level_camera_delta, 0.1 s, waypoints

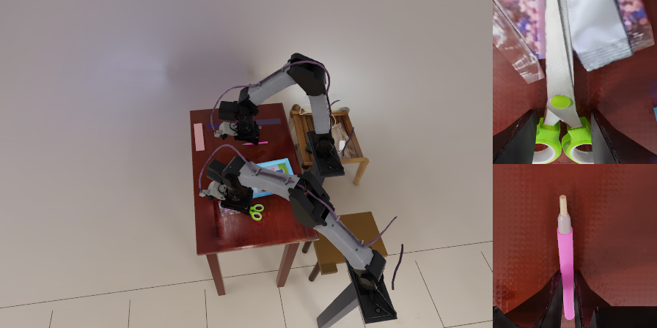R 33 1064 844, 0 100 2, -10 -2 99, 6. L 1 1064 535, 0 100 1, 20 -1 98, 31. Camera 1076, 0 82 57, 100 0 0

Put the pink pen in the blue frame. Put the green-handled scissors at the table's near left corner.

R502489496497501498494 L503491497498500499494
